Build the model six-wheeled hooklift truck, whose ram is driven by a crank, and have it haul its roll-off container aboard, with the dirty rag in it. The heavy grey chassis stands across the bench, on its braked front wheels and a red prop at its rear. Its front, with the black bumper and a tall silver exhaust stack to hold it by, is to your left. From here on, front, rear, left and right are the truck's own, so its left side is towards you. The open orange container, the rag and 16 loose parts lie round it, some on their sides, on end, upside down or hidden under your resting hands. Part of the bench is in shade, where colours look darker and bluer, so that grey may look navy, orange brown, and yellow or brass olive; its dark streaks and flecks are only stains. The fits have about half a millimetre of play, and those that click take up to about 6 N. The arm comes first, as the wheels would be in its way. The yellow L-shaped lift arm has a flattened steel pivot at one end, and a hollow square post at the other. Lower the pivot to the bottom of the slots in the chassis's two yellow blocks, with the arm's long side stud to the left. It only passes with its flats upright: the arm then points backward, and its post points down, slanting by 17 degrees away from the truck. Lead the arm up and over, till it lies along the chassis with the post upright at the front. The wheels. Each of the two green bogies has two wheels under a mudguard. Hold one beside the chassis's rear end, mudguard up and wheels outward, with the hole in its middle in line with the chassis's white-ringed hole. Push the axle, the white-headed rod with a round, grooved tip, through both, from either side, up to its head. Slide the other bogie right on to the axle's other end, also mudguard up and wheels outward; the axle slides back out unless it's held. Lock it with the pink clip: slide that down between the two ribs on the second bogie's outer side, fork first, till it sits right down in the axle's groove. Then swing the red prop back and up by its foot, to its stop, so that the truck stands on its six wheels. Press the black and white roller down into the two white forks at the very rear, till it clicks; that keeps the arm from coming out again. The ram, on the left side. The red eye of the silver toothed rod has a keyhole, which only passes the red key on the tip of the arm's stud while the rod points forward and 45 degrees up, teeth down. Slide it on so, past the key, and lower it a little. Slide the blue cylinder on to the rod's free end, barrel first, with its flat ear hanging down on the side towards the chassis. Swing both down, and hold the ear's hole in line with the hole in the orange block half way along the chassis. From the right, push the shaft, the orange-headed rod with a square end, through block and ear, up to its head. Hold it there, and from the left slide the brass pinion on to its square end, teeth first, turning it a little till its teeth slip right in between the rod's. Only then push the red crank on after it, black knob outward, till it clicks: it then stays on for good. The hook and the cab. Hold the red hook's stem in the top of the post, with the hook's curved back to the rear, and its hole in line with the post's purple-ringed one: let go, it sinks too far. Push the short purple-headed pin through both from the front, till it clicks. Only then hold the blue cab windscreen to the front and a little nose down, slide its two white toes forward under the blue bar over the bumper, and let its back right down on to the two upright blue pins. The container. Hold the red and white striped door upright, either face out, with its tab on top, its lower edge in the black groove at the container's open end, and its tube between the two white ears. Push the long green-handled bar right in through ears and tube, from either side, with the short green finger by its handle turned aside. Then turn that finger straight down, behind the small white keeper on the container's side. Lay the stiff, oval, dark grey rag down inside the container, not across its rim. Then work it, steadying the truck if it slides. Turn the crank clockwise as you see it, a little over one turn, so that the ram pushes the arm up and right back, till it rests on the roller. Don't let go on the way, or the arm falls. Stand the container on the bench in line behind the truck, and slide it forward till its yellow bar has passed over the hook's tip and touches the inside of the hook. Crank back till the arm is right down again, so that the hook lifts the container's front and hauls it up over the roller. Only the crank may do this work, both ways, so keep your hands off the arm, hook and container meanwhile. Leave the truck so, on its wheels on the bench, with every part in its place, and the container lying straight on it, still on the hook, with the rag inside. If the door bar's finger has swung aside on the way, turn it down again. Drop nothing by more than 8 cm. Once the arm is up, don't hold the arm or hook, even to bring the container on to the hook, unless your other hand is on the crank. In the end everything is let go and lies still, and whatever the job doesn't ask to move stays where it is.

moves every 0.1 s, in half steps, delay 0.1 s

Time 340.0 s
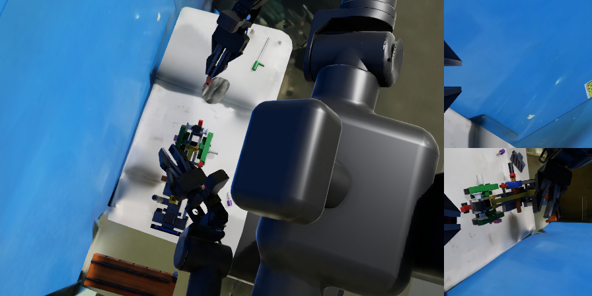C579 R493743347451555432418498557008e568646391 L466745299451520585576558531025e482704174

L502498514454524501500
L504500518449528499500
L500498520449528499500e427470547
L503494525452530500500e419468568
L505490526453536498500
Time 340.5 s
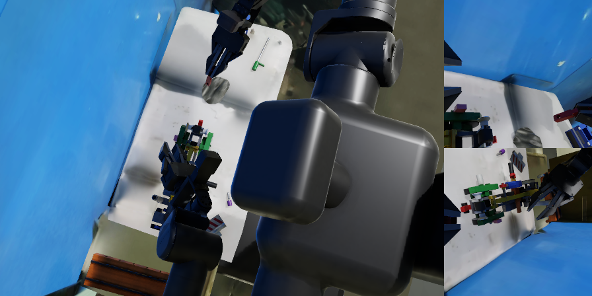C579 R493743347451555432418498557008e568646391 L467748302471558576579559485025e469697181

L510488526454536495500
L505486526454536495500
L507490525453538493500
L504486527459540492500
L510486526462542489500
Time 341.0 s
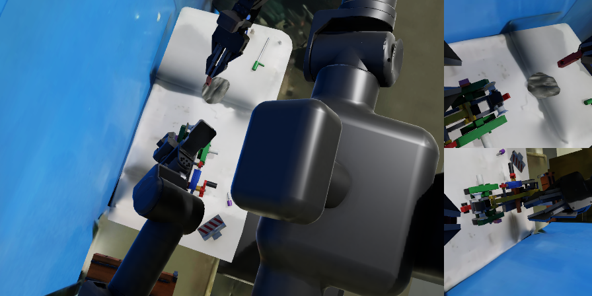C579 R493743347451555432418498557008e568646391 L473747307505589545567530432025e451681206

L515482524465546485500
L520480524468548484500
L523478520476550482500
L531478519483552477500
L535478515492552477500
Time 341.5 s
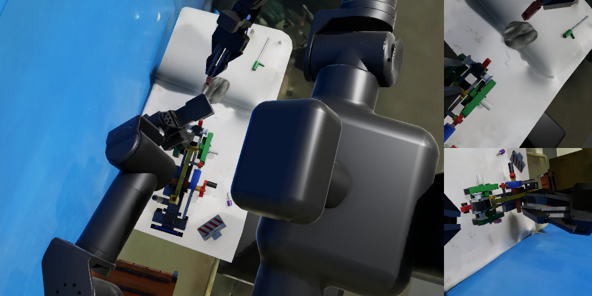C579 R493743347451555432418498557008e568646391 L481742310535593515534502406025e447669222

L541480512501554478500
L541484503506556480500
L542488496510556480500
L541494490517556484500
L540498486518556487500
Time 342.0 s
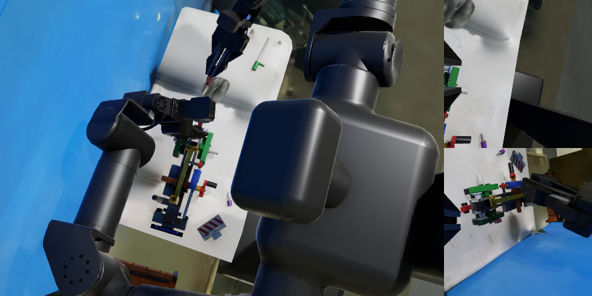C579 R493743347451555432418498557008e568646391 L492738310554584497482508402025e449671231

L537504476520558491500
L535508471521558493500
L531518462521558497500
L528524456521558502500
L525532444520558506500
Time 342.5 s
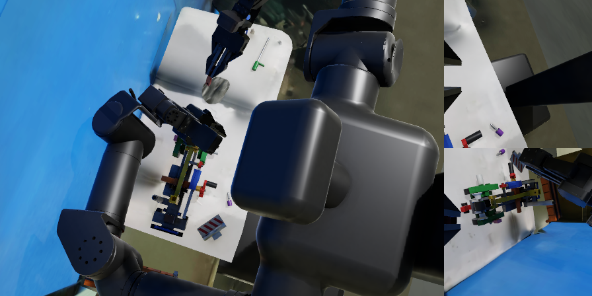C579 R493743347451555432418498557008e568646391 L500740300552584483435526429025e452676235

L524538436522558510500
L522548424522556514500e505534473
L518556415524552518500e504540456
L522560413523544520500
L519560412522536523500
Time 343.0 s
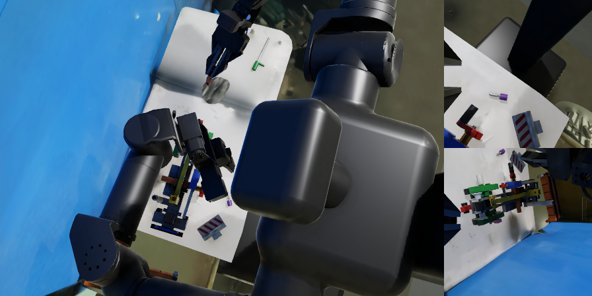C579 R493743347451555432418498557008e568646391 L504754281527595482406522474025e454684228

L518560419519524522500
L515560427519516522500
L516552444515508519500
L515546456512500516500
L511534471510500513500
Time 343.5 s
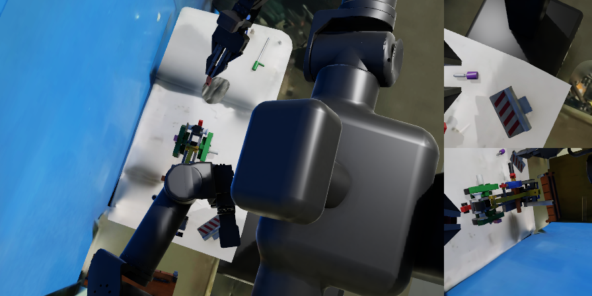C579 R493743347451555432418498557008e568646391 L506770264503600497401503488025e457693211

L509522476506500508500
L506510489
L505504496e497496499
Le495494503
hold
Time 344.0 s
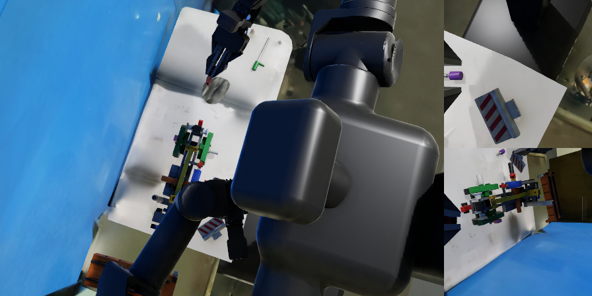C579 R493743347451555432418498557008e568646391 L506772262501600498401500488025e459695206

hold
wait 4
L500500500509500500500
L500500500516500501500
L501500493518500501500
L504500494521500502500
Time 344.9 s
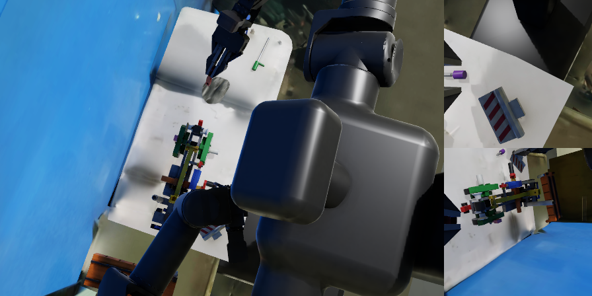C579 R493743347451555432418498557008e568646391 L506772262499600509401500489025e459695201

L504500494516498501500
L505500496511498499500
hold
hold
hold
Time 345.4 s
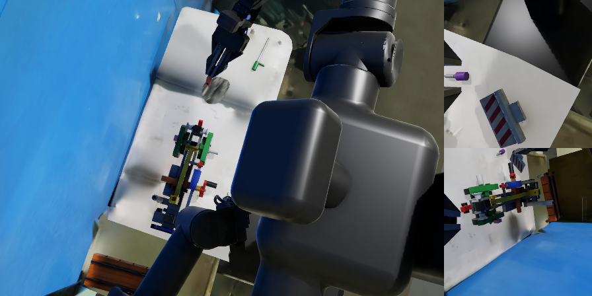C579 R493743347451555432418498557008e568646391 L507772262498598518401500489025e461695194

hold
L499520503
L498542505497500499500
L500544504
L502536504
L503526501
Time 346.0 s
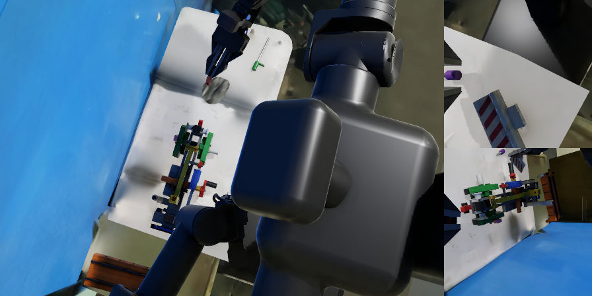C579 R493743347451555432418498557008e568646391 L506780263499599517401501489025e462697196

L502518499
L500512500
L501510502
L503506501500500500474
L502502499500500500474
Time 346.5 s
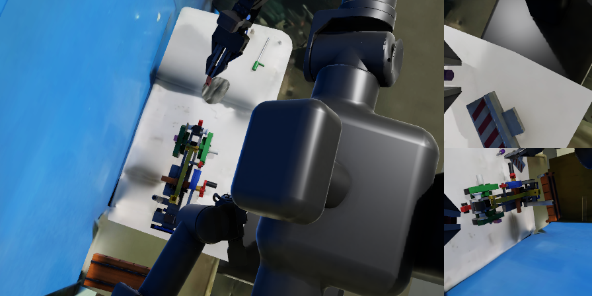C579 R493743347451555432418498557008e568646391 L506783264499599517401501488013e463698196

L502502499500500500486
L502502499500500500488
L501502497500500500488
L501502497499500498488
L501492497e491492504
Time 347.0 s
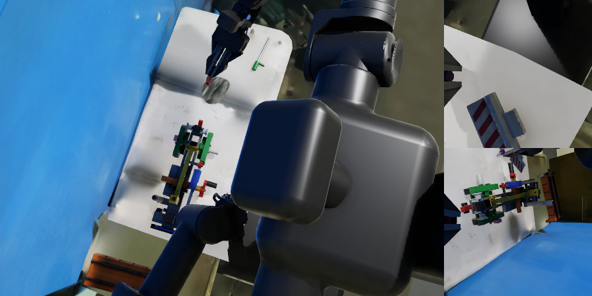C579 R493743347451555432418498557008e568646391 L507783264499598517401501488012e462697196

L501482497
L497458499
L499440498
L495460503
L495488503
